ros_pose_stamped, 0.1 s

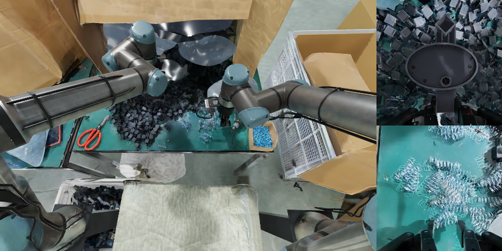R 451 -156 41, 0 0 -100, 99 11 0, 38. L 638 187 94, 15 16 -98, 2 99 17, 30. Camera 102 -32 742, 42 5 -91, 2 -100 -4
right_pose: {position: {x: 0.4515, y: -0.1556, z: 0.0407}, orientation: {x: -0.669, y: -0.743, z: 0.002, w: 0.000}}
right_gripper: {position: 0.0382}
left_pose: {position: {x: 0.6380, y: 0.1871, z: 0.0942}, orientation: {x: 0.015, y: 0.994, z: 0.084, w: 0.074}}
left_gripper: {position: 0.0299}

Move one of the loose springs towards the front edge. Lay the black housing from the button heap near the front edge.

right_pose: {position: {x: 0.4523, y: -0.1548, z: 0.0533}, orientation: {x: -0.669, y: -0.743, z: 0.000, w: -0.001}}
right_gripper: {position: 0.0000}
left_pose: {position: {x: 0.6379, y: 0.1871, z: 0.1065}, orientation: {x: 0.015, y: 0.994, z: 0.083, w: 0.075}}
left_gripper: {position: 0.0000}
